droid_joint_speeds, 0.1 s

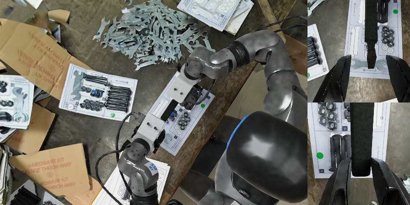R joints -49 -55 45 -29 3 61 67, 226 -107 85, 0 29 -96, 100 -1 -1, 23. L joints -42 50 -25 -31 -12 60 -66, 230 40 125, 1 -66 -75, -100 -4 2, 44. Camera 184 118 968, 11 -16 -98, -83 -56 0

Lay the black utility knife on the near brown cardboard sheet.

[0.00, 0.00, 0.00, 0.00, 0.00, 0.00, 0.00, 1.00, -0.21, -0.15, -0.13, -0.04, 0.08, 0.19, -0.03, 0.47]
